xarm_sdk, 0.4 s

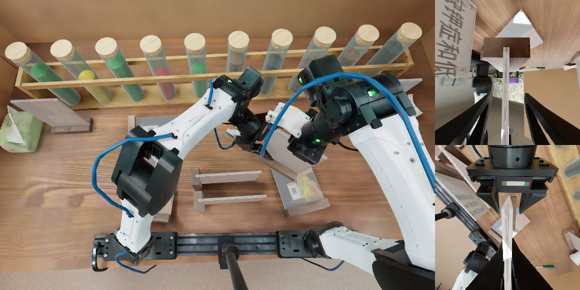R 226 -160 250, 2 10 -99, 84 -54 -3, 6. L 249 -127 164, -47 -69 -55, 83 -56 -1, 51. Camera 62 27 786, 31 -1 -95, -2 -100 0
right.set_servo_cartesian([226.1, -159.8, 250.3, -178.1, -5.5, 56.9])
right.set_gripper_position(58)
left.set_servo_cartesian([248.9, -127.0, 164.2, -179.1, 56.5, 57.1])
left.set_gripper_position(469)

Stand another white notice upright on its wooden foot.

right.set_servo_cartesian([226.1, -159.9, 250.3, -178.1, -5.5, 56.9])
right.set_gripper_position(0)
left.set_servo_cartesian([262.0, -106.2, 177.8, -178.6, 56.3, 57.3])
left.set_gripper_position(657)
